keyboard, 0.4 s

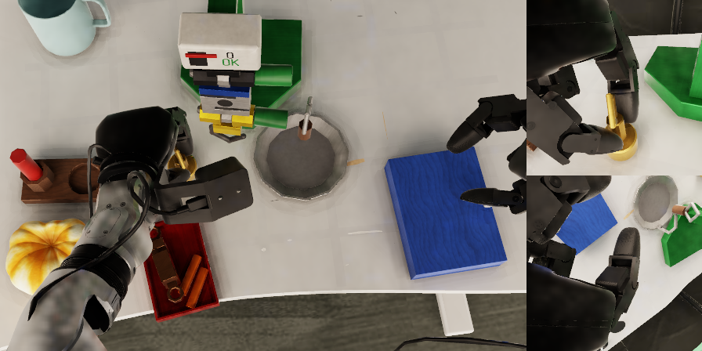R 195 596 225, -73 68 -11, -15 0 99, 39, tips 2 58 132, 0 107 127, -44 44 62. L -100 740 291, 14 98 12, -10 14 -99, 15, tips 18 -70 128, 17 -89 131, -33 -36 59. Camera 777, 0 94 35, 100 0 0

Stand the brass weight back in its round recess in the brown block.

R> a36 f17 w40 k1 q7 j2 z8 thumb 0 -1 0 index 0 1 0 L> a33 r14 s6 q3 x15
